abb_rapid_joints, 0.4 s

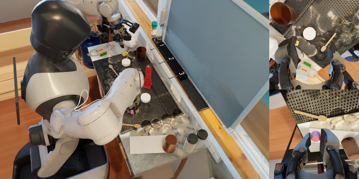R joints 72 -55 -53 -122 29 -21 64, 308 -181 139, 0 0 -100, 98 -21 0, 19. L joints -61 -26 40 -106 -23 -11 -69, 426 261 213, 27 -26 -93, -70 -71 0, 60. Camera 106 -749 1082, 22 58 -78, 93 -36 0
T_ROB_R: MoveAbsJ [72.3,-54.9,-53.2,-122.0,29.3,-21.0,63.9], vmax, fine, tool0;
T_ROB_R: g_MoveTo 18.6;
T_ROB_L: MoveAbsJ [-60.9,-26.1,39.9,-105.6,-23.4,-11.0,-69.2], vmax, fine, tool0;
T_ROB_L: g_MoveTo 60.3;

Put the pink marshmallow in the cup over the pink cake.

T_ROB_R: MoveAbsJ [64.5,-65.0,-44.1,-115.7,35.1,-13.9,63.7], vmax, fine, tool0;
T_ROB_R: g_MoveTo 0.0;
T_ROB_L: g_MoveTo 61.1;
